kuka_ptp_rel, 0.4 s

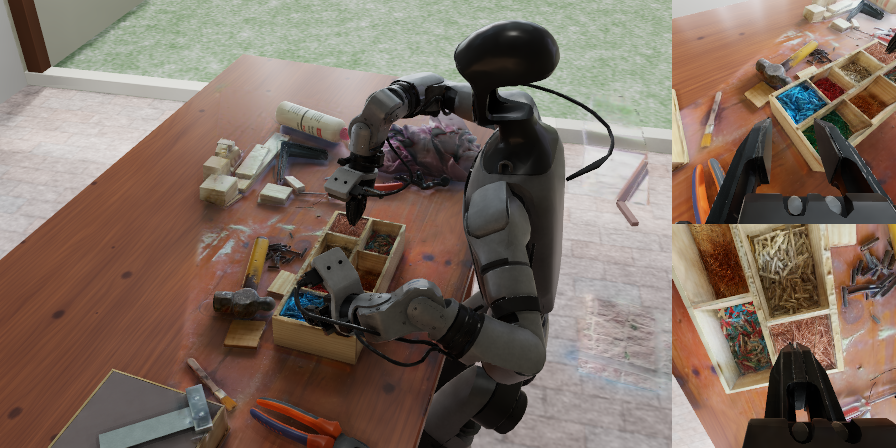R joints -90 -41 61 -9 65 82 24, 267 -29 82, 5 25 -97, 98 -21 0, 1. L joints 23 54 54 -34 -41 51 -52, 223 256 126, 72 -46 -53, -53 -85 1, 39. Camera -68 951 837, 28 -75 -59, -94 -35 0

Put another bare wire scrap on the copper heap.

R: PTP_REL {A1 -0.39, A2 0.09, A3 0.34, A4 0.32, A5 1.18, A6 -0.11, A7 -1.00}
R: GRIP(0.0)
L: GRIP(40.3)
